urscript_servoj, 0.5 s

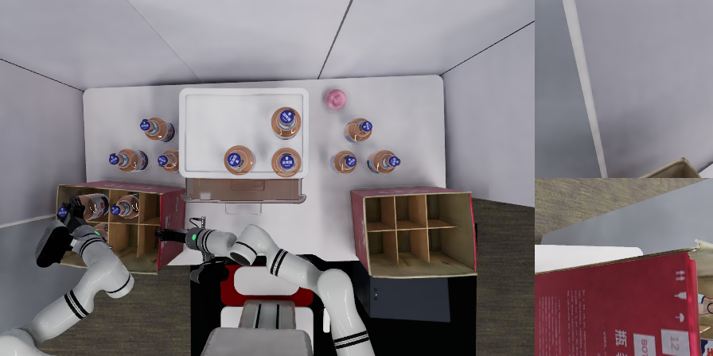R joints 83 114 -141 -49 107 32 -132, 309 262 255, 1 76 -64, 5 64 76, 23. L joints -55 -49 146 109 -49 -94 -124, 380 485 349, 35 65 -67, 88 -47 0, 27. Camera 483 -62 1400, -2 3 -100, -2 -100 -3
servoj([1.4539, 1.9978, -2.4622, -0.8560, 1.8740, 0.5507, -2.2983]) # right
rq_move(163) # right
servoj([-0.9620, -0.8485, 2.5406, 1.9026, -0.8539, -1.6380, -2.1642]) # left
rq_move(145) # left

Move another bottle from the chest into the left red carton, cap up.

rq_move(255) # right
servoj([-0.9257, -0.9231, 2.5884, 1.8677, -0.7755, -1.6149, -2.2063]) # left
rq_move(255) # left
